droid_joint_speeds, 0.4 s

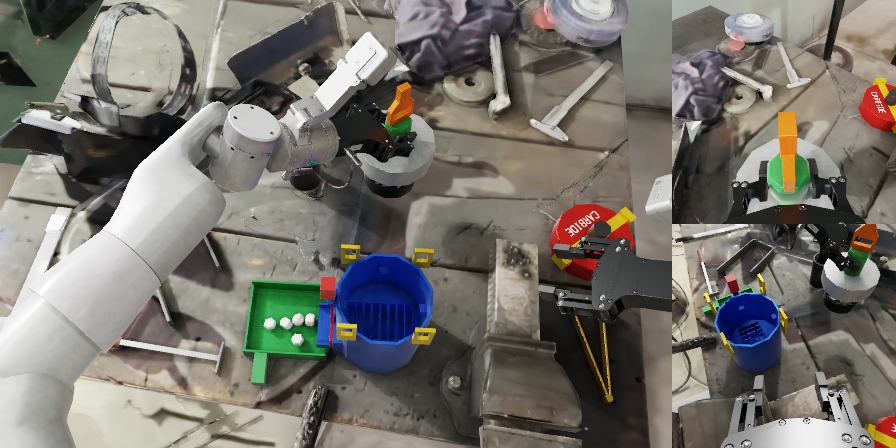R joints 95 65 -81 -98 68 38 50, 463 -115 272, 25 78 -57, 95 -31 0, 48. L joints -93 34 96 -62 -85 24 -22, 678 86 203, 60 -64 -49, -73 -69 1, 36. Camera 169 87 879, 46 7 -89, 16 -99 0

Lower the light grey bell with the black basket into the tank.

[0.00, 0.00, 0.00, 0.00, 0.00, 0.00, 0.00, 0.31, -0.29, -0.01, -0.32, 0.00, -0.01, 0.56, 0.05, 1.00]
